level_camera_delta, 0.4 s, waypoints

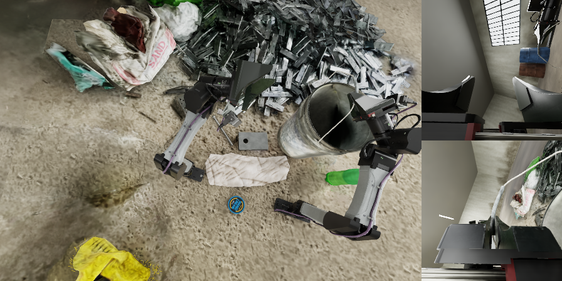R 483 523 297, -41 -19 89, 2 97 22, 6. L 164 419 288, 89 -35 -29, 42 89 19, 87. Camera 1058, 2 97 26, 100 -2 0

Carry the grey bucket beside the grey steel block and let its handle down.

R495517512498507498494 L500500500500500500500
